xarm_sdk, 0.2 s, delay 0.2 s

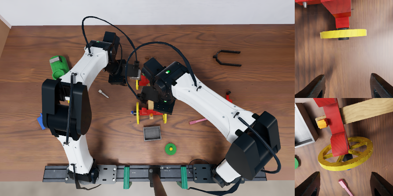R 257 -36 139, -2 0 -100, 97 -26 -2, 50. L 399 129 84, 2 -29 -96, -100 7 -4, 48. Camera 56 27 794, 34 0 -94, 0 -100 0
right.set_servo_cartesian([257.0, -35.7, 138.7, -179.0, 0.1, 75.2])
right.set_gripper_position(460)
left.set_servo_cartesian([399.2, 128.7, 83.6, -177.3, -16.7, -94.8])
left.set_gripper_position(444)

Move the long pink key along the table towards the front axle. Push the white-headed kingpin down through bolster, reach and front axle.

right.set_servo_cartesian([256.6, -49.3, 145.7, -179.1, 0.0, 60.1])
right.set_gripper_position(463)
left.set_servo_cartesian([389.5, 189.1, 76.9, -175.3, -4.8, -102.4])
left.set_gripper_position(445)
